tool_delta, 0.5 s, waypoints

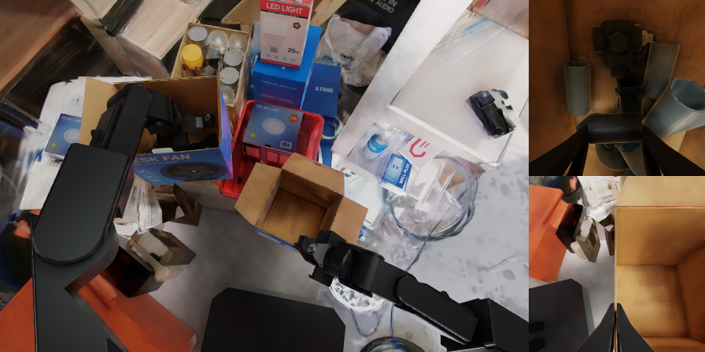R 75 662 25, -64 70 30, 42 0 91, 2. L -221 687 301, 0 100 9, 14 9 -99, 46. Camera 976, 0 96 28, 100 0 0

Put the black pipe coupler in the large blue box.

R500500500500500500498 L502500513501500500454
